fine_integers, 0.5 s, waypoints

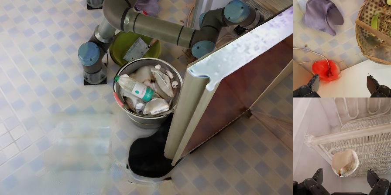R 831 -414 475, 71 28 -64, -36 93 2, 83. L 377 366 443, 50 -1 -87, -1 100 -2, 87. Camera 248 -1149 1339, 3 44 -90, 100 -7 0
83058,-41383,47458,-4023,22433,2118,8286,37653,36639,44277,-220,26189,-246,8712

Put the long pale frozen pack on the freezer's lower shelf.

80331,-42546,49894,-4026,22425,2118,6335,37654,36643,44281,-220,26189,-245,8715
